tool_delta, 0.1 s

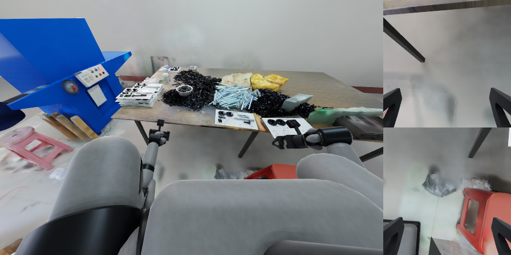R 503 496 355, -4 86 50, 100 1 6, 89. L -236 612 528, -15 64 75, 97 23 0, 89. Base. Camera 685, 0 72 70, 100 0 0

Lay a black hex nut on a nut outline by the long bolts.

R500500500500500500500 L500500500 B510501505
